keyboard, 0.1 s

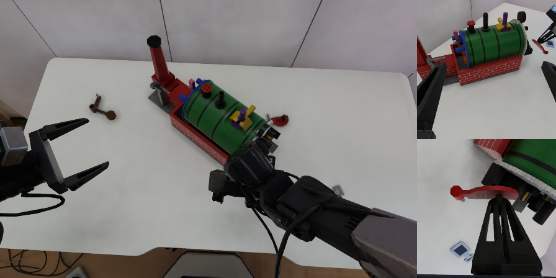R 98 596 170, -8 86 50, 7 -49 87, 6. L -213 452 181, 84 14 52, 52 0 -85, 97. Camera 729, 0 92 39, 100 0 0

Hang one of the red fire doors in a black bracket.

R> d2 r1 w2 e2 j3 x6
